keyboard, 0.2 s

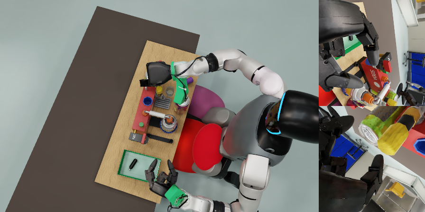R -26 922 356, -26 87 42, -86 -2 -50, 70, tips -3 44 135, -5 125 129, -42 41 60. L 7 897 33, 5 8 100, 100 0 -5, 34, tips 3 -64 131, 0 -106 126, -42 -41 59. Camera 1110, 0 97 26, 100 0 0

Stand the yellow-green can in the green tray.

R> a3 f8 w4 z7 L> z7
